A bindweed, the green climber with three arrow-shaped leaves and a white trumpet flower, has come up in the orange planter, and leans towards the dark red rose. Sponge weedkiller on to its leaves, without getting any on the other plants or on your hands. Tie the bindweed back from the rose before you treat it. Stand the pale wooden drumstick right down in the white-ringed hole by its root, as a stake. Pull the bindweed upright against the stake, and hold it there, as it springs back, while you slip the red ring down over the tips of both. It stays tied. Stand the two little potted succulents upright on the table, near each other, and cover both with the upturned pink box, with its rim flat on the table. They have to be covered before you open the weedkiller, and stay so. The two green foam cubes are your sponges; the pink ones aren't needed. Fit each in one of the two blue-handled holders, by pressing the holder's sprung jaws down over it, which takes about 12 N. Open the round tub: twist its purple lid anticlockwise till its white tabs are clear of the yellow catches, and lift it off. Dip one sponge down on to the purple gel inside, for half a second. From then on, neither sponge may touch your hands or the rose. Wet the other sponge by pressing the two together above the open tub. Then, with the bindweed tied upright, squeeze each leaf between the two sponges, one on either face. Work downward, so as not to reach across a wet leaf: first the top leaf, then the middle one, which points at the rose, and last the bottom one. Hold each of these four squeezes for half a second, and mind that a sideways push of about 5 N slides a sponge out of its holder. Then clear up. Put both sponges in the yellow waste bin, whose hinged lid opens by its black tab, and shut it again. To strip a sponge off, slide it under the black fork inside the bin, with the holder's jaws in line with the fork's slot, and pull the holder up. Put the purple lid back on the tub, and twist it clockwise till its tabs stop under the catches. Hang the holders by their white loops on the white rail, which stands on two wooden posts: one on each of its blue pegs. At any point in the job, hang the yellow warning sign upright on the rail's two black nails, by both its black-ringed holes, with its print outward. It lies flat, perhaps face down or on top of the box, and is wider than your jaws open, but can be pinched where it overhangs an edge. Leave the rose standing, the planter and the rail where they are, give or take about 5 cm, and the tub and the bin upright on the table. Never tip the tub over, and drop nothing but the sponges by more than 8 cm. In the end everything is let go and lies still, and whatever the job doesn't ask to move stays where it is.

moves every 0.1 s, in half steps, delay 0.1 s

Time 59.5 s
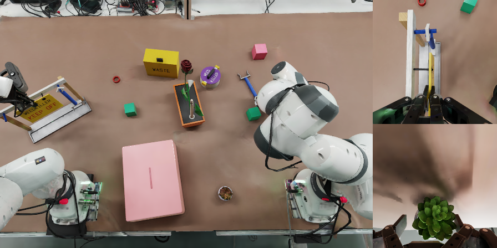C570 R665754364574564477529501596085e570635299 L344708346514598511557501418004e388592244

R507512499 L490502510
R507512499 L494502508
R506510498 L494502508
R504506499 L495502507
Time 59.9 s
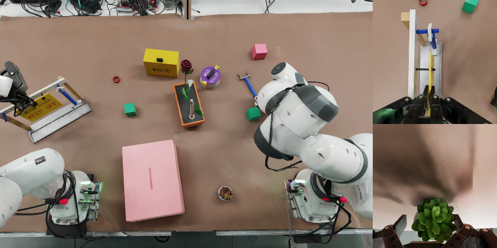C570 R665755364574564478528501596085e570635299 L343708347514598511557501418004e388591245

L495502507
L495502507
L495502507
L495502507
L495502507
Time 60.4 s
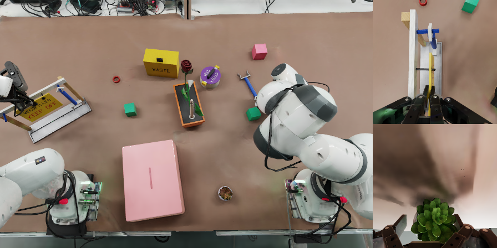C570 R666755364574564479527500596085e570636299 L343708347514598511557501418004e388591245

L495502504
L497502503
hold
hold
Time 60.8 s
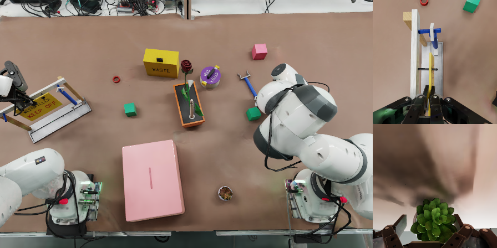C570 R666755364574564479527500596085e570636299 L342708347513598512557502418004e387591246

hold
hold
R499500498501500502460 L500502500500500500514
R499500498501500502460 L500504500500500500509
R499500498500500500460 L502504499500500500509
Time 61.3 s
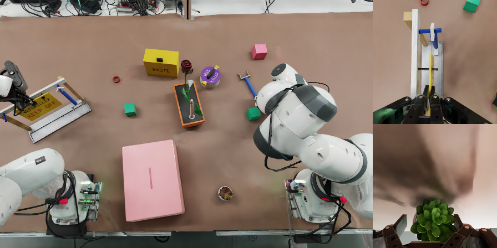C570 R666755364574564479527500596078e570636299 L342708348513598512557502418009e387591246

R500500497500500500460 L502504499
R500500497500500500460 L502504496
R500500497500500500460 L502506496
L502506496
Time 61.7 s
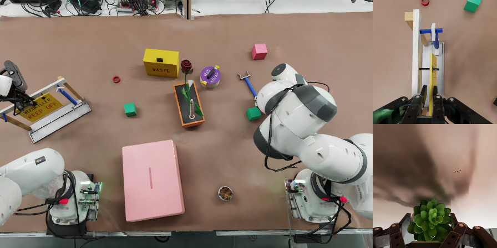C570 R666755364574564479527500596072e570636299 L342708348513598512557503418013e387591246

L502506496
L502506496
L502506496
L502504496
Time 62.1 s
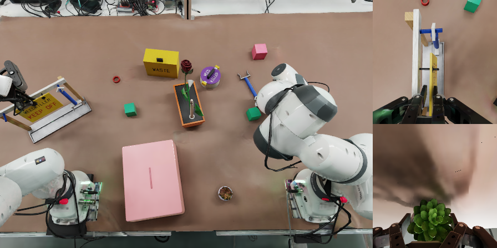C570 R666755364574564479527500596072e570636299 L342708348513598512557503418013e387591246

L503504497
L503502497
hold
hold
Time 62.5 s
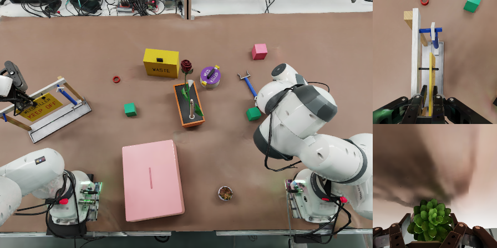C570 R666755364574564479527500596072e570636299 L342708348513598512557502418013e387591246

hold
hold
hold
hold
